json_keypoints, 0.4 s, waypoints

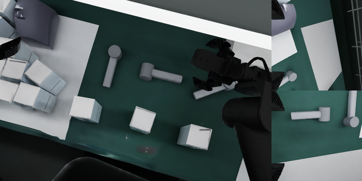R 469 -127 208, 37 36 -86, 93 -9 36, 105. L 366 449 334, 75 -29 -60, -36 -93 1, 105. Camera 159 12 964, 20 6 -98, 27 -96 0
{"right": {"points": [424.5, -170.8, 311.1, 410.7, -121.7, 185.7, 526.8, -132.8, 231.0]}, "left": {"points": [276.9, 483.9, 405.9, 343.9, 390.2, 334.9, 389.0, 507.0, 333.7]}}

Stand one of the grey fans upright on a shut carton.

{"right": {"points": [422.2, -170.9, 241.7, 392.6, -198.4, 112.5, 503.8, -146.1, 136.5]}}
